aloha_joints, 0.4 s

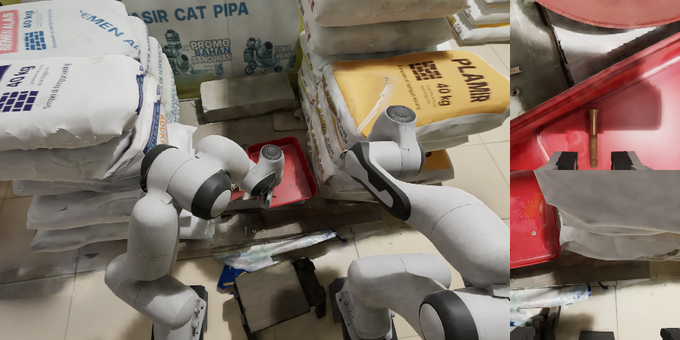R joints 1 -39 -1 -158 0 120 44, 332 -319 423, 1 2 -100, 2 -100 -2, 78. L joints -33 29 -6 -128 8 157 -75, 410 -25 157, 0 0 -100, 96 -28 0, 21. Camera -152 43 1302, 50 -1 -87, -5 -100 -2
[-0.575, 0.508, -0.111, -2.242, 0.144, 2.747, -1.305, 0.27, 0.009, -0.673, -0.015, -2.765, 0.008, 2.101, 0.766, 0.99]

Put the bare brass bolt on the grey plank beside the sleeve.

[-0.584, 0.559, -0.101, -2.229, 0.154, 2.782, -1.312, 0.27, 0.009, -0.673, -0.015, -2.765, 0.008, 2.101, 0.766, 0.99]
